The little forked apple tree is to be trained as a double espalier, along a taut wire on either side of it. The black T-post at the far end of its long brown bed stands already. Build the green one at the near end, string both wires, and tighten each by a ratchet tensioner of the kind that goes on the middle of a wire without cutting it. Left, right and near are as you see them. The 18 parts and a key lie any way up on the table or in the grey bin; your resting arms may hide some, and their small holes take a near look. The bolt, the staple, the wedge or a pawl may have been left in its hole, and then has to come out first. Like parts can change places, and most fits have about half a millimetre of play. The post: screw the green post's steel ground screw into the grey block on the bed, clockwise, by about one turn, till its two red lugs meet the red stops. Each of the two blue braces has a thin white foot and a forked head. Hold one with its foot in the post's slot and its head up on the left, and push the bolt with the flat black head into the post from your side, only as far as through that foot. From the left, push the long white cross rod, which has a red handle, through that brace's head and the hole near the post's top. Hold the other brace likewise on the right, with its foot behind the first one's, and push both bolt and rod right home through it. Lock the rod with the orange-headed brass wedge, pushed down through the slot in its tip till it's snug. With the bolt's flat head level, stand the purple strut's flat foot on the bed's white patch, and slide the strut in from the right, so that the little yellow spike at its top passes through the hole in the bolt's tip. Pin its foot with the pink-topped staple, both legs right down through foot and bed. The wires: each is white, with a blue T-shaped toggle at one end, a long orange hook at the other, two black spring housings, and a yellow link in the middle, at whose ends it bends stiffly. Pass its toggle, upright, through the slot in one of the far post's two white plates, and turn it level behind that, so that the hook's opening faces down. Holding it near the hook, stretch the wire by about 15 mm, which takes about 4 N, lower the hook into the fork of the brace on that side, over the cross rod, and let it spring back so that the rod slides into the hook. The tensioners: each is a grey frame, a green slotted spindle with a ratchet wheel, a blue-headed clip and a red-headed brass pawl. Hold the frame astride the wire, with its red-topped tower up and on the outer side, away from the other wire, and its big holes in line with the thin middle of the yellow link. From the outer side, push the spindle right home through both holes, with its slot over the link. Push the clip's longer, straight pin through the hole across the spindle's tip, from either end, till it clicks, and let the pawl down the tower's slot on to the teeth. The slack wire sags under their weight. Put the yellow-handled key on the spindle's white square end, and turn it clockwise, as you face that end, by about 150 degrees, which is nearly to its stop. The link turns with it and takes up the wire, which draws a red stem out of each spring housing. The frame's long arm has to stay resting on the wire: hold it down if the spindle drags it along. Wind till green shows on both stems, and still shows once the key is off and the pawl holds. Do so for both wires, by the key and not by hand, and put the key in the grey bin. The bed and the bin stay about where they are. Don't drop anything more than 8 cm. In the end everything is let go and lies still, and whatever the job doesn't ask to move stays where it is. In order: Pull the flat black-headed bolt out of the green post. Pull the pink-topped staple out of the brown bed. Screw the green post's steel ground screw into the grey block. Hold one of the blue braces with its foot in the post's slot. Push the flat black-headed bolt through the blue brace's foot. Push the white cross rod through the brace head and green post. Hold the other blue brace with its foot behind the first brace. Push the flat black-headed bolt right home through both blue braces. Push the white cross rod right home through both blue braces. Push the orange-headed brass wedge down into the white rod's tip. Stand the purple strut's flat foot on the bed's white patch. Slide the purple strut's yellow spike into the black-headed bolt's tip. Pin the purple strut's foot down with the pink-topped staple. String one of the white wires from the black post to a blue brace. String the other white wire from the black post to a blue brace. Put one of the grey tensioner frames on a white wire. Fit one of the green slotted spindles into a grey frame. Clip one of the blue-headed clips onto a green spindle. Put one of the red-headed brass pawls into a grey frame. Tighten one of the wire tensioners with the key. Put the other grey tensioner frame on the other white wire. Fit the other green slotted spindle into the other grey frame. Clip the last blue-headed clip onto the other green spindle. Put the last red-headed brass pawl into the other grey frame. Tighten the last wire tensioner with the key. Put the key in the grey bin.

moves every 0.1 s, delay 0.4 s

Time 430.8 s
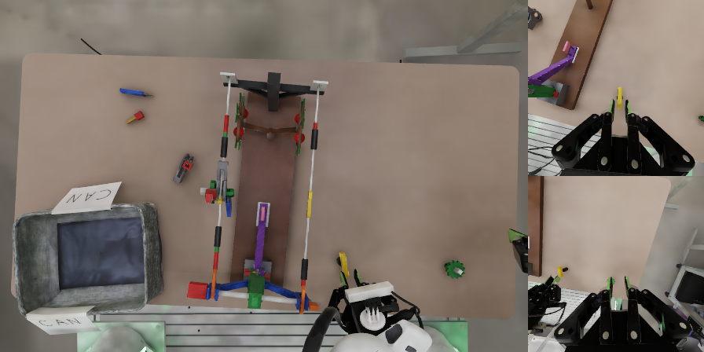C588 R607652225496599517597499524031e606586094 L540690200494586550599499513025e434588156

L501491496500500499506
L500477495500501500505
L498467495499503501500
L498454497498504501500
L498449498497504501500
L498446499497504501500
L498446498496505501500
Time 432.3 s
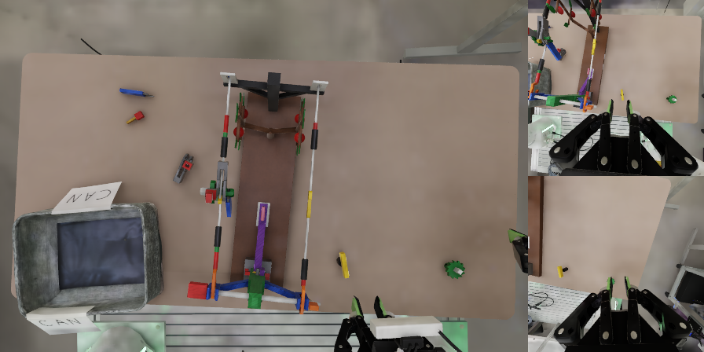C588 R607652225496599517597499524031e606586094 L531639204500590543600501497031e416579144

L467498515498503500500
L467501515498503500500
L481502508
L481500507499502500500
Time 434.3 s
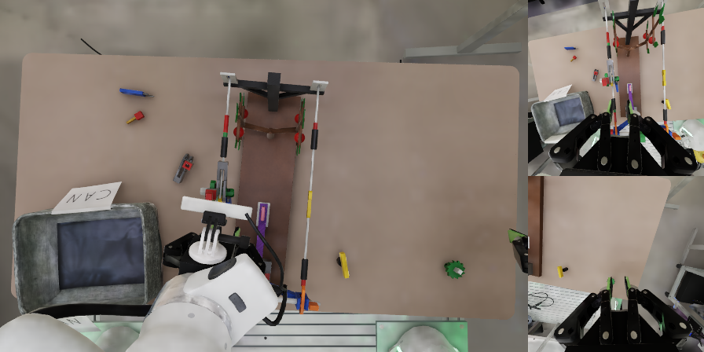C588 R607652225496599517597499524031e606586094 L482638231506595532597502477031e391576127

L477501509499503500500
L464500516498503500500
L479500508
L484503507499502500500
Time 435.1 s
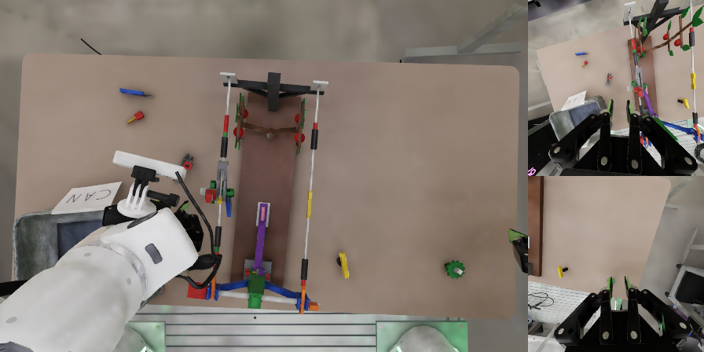C588 R607652225496599517597499524031e606586094 L462638242508596528595501470031e387577126

L479525511499504501500
L484528509499503500500
L489532505498503500500
L494536503498503500500
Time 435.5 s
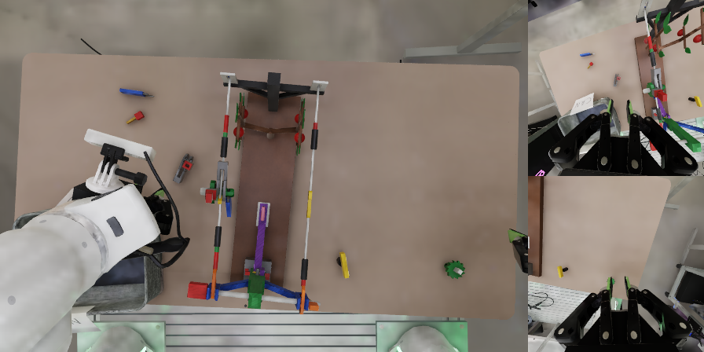C588 R607652225496599517597499524031e606586094 L449644249508597525594501466031e385577128

L496535503498503500500
L499535500498503499500
L502535499498504499500
L502521500
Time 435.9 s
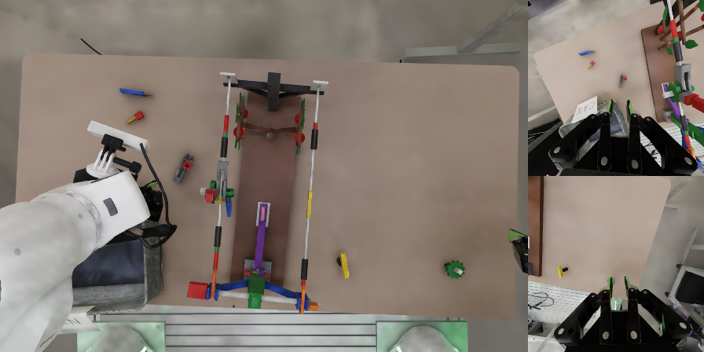C588 R607652225496599517597499524031e606586094 L443658252508597522592501461031e386576131

L501521500499502500500
L501526499499502500500
L501539500498503500500
L501525501
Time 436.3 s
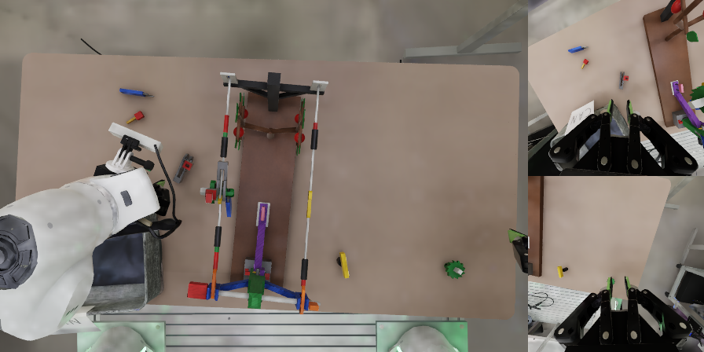C588 R607652225496599517597499524031e606586094 L443670252509598519590500457031e388576135

L502519500499502500500
L501519499
L501528499499502500500
L501519501
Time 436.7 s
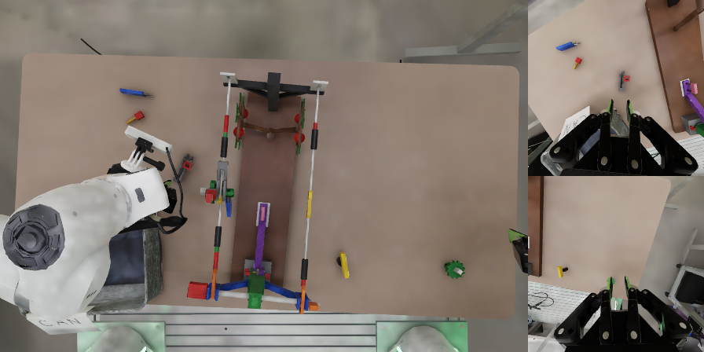C588 R607652225496599517597499524031e606586094 L443682252509598517589499454031e391576140

L501511500
L501509500499501500500
L501513500
L501512501
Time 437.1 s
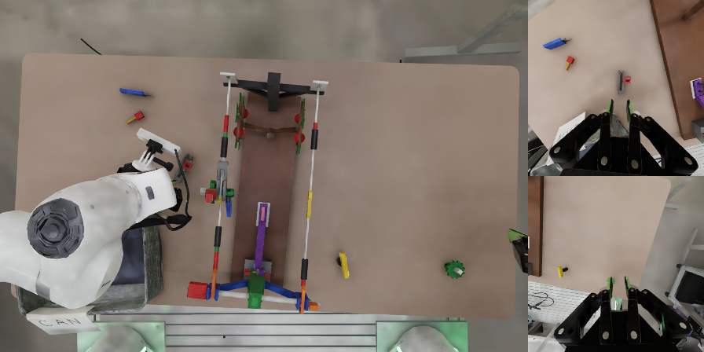C588 R607652225496599517597499524031e606586094 L444690252509598516588499452031e393576144

L501508501
L501505499
L501506500
L501507500
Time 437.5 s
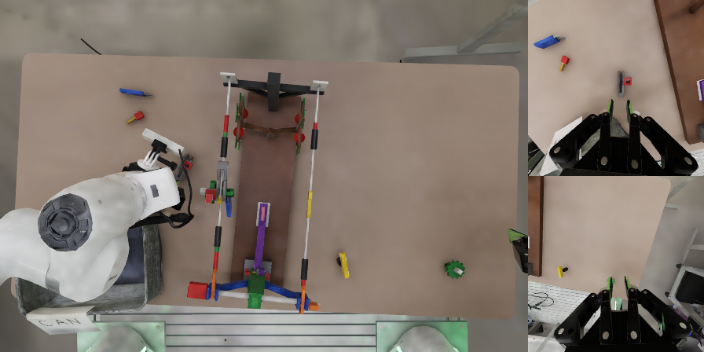C588 R607652225496599517597499524031e606586094 L444694253509598515587499451031e395576146

L501508501
L502507500
L501503500
hold
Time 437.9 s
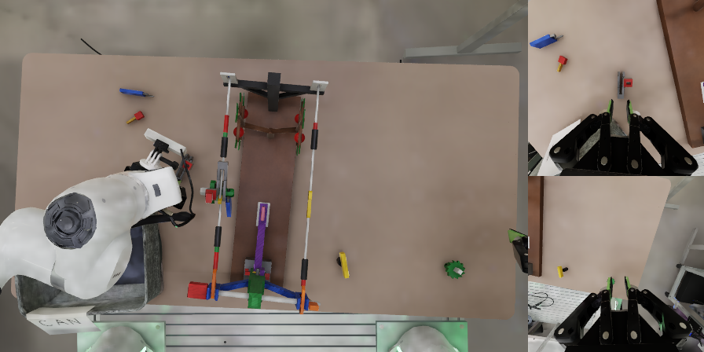C588 R607652225496599517597499524031e606586094 L444697253509598515587499451031e396576148

hold
hold
hold
L502508500
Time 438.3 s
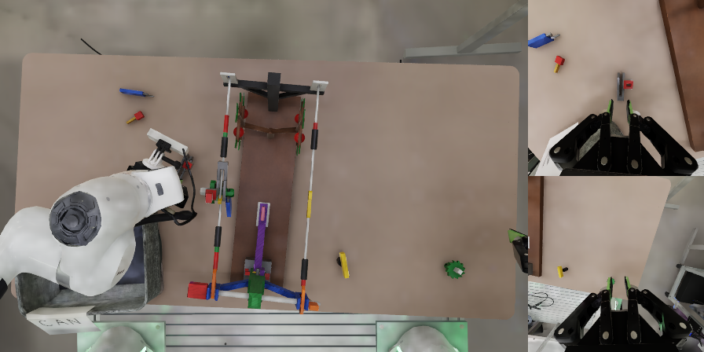C588 R607652225496599517597499524031e606586094 L444698253509598515587499451031e398577150

L502516500500498501500
L502524502
L503524504501498501500
L502516504
L501510502
L500503501500500500468
L500501500500500500468
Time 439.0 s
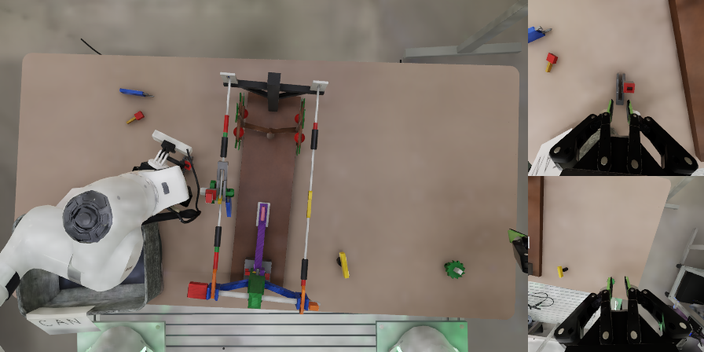C588 R607652225496599517597499524031e606586094 L445706254508598515588500453031e400577153

L500501500500500500471
L500501500500500500481
L500501500500500500482
L500501500500500500483
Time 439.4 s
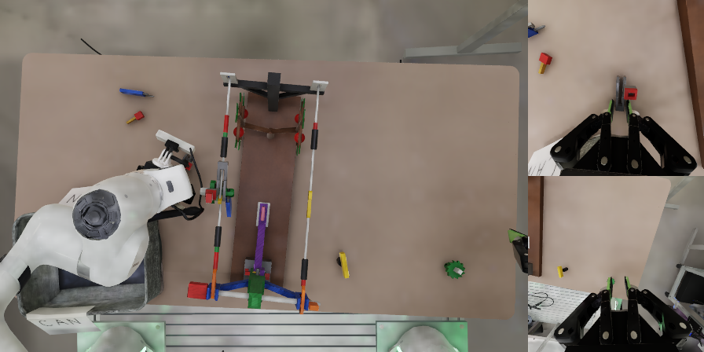C588 R607652225496599517597499524031e606586094 L445708254508598516588500453019e402578155

L500501500500500500483
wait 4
L500496500
L500491500
L500484500
L499478500
L499477499
L499478499
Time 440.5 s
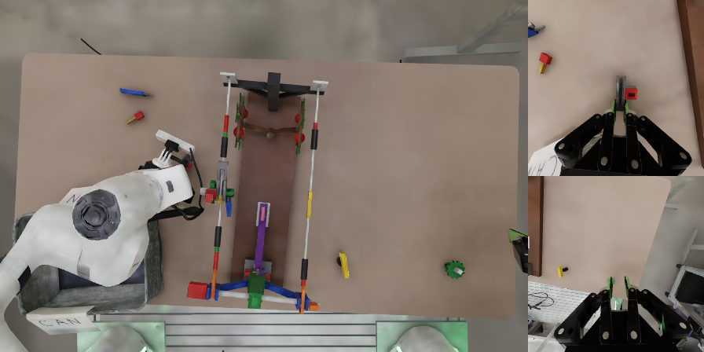C588 R607652225496599517597499524031e606586094 L445707254508598516588500453017e401578154

L500487499
L499494499
hold
L499498500
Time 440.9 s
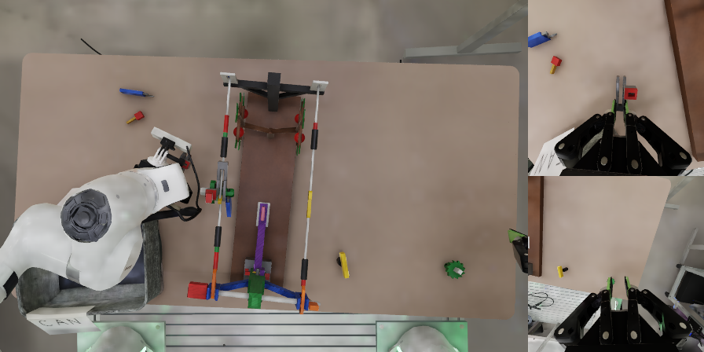C588 R607652225496599517597499524031e606586094 L445700254508598516588500453017e399577152

L499497501
L499497501
L500498500
hold
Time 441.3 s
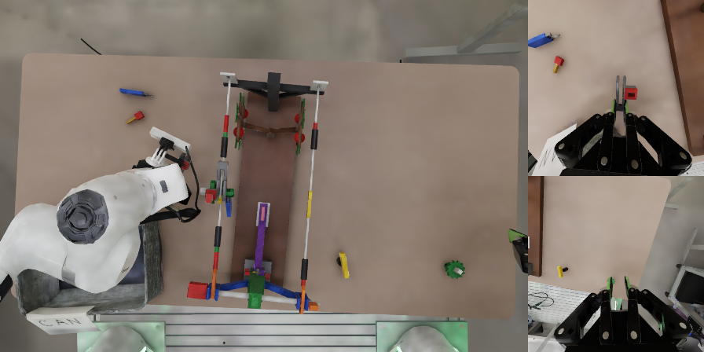C588 R607652225496599517597499524031e606586094 L445699254508598516588500453017e398577150

hold
hold
hold
hold
hold
